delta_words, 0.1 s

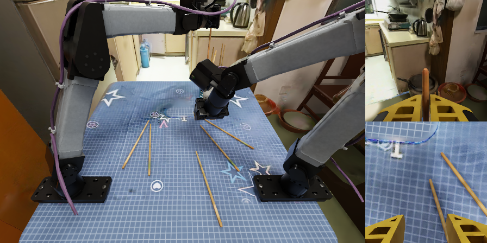R 84 389 476, -15 87 47, 98 8 17, 35. L 106 102 714, 41 6 91, 91 -1 -41, 3. Camera 478, 0 66 76, 100 0 0

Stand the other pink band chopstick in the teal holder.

R left 12 down 3 near 40 tipnear 9 open 1 L right 14 up 32 near 6 tipaway 7 cw 2 tipright 3 close 3
